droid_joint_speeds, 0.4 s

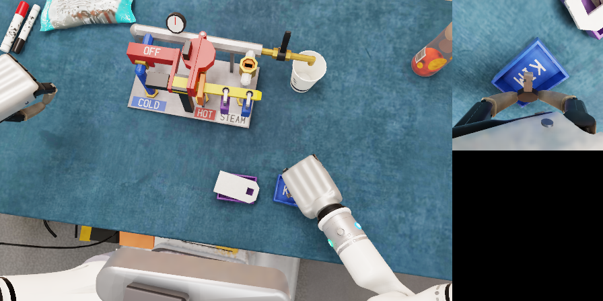R joints 25 -88 -15 -103 -76 71 -64, 232 -199 35, 4 -12 -99, 74 67 -5, 24, tips -4 74 125, -2 122 131, -9 86 77, -27 85 72, -46 91 69. L joints -14 -47 -5 -102 114 64 10, 289 316 189, 16 -12 -98, 78 -59 20, 0, tips -2 84 129, 0 111 136, 10 86 85, 28 87 81, 46 93 78. Camera 127 -52 755, 22 4 -97, 15 -99 -1

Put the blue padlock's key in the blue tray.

[0.00, 0.00, 0.00, 0.00, 0.00, -0.01, 0.00, 0.71, 0.000, 0.000, 0.000, 0.000, 0.000, 0.000, 0.000, 0.000, 0.000, 0.000, 0.000, 0.000, 0.000, 0.000, 0.000, 0.00, 0.00, 0.00, 0.00, 0.00, 0.00, 0.00, 1.00, 0.000, 0.000, 0.000, 0.000, 0.000, 0.000, 0.000, 0.000, 0.000, 0.000, 0.000, 0.000, 0.000, 0.000, 0.000]
